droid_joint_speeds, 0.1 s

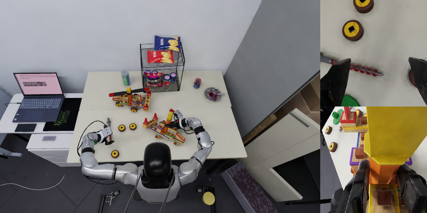R joints -73 -51 59 33 80 49 49, 350 -71 120, 14 83 -53, 64 -49 -60, 28. L joints -59 102 -82 18 -58 -15 -59, 268 304 117, 39 -48 -78, -87 -47 -14, 69. Camera -157 8 1169, 53 -2 -85, -1 -100 2

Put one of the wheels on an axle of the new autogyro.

[0.02, -0.02, -0.01, -0.05, 0.03, 0.00, -0.03, 1.00, 0.05, -0.04, -0.06, -0.03, 0.53, -0.33, -0.08, 0.16]
